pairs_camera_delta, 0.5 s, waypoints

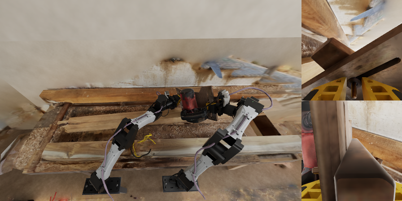R 354 16 717, -60 -31 74, 79 -42 46, 32. L 211 -11 874, 86 -35 37, 5 -67 -74, 17. Camera 871, 0 -63 -78

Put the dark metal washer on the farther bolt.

R: position x=-10 y=-2 z=+1 rotation rx=-0.9 ry=-1.6 rz=-0.1 grip=-32 | L: position x=-2 y=+0 z=-2 rotation rx=+0.0 ry=-8.7 rz=-9.3 grip=-17
